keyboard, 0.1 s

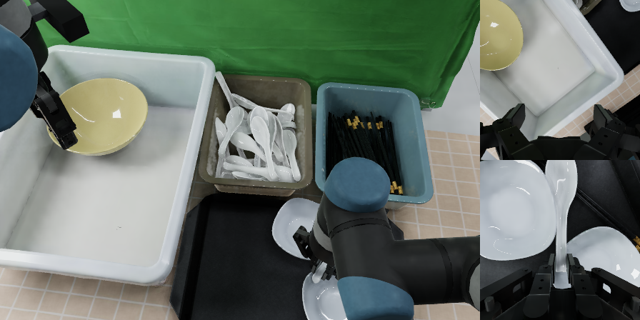R 147 735 276, 0 100 0, 79 0 -61, 14. L -254 440 370, 2 100 -1, 67 -1 -74, 85. Camera 792, 0 82 57, 100 0 0

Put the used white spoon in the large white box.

R> d2 r3 s1 x13
